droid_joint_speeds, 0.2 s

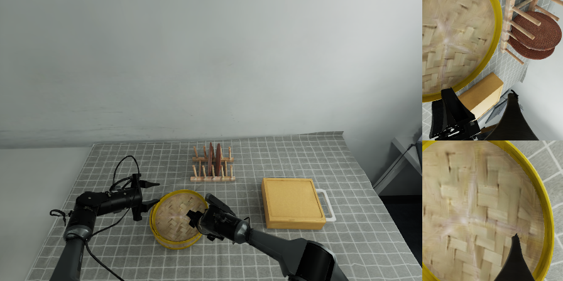R joints 54 118 -94 -11 51 94, 305 79 100, 31 20 -93, -48 -81 -33, 48. L joints 16 82 -62 -59 59 -34, 366 233 237, 55 -60 -58, 73 1 68, 46. Camera -41 29 890, 70 1 -71, -1 -100 -3

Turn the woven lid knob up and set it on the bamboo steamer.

[-0.01, 0.04, 0.01, 0.00, -0.05, 0.02, 0.58, 0.00, 0.00, 0.00, 0.00, 0.00, 0.00, 0.54]
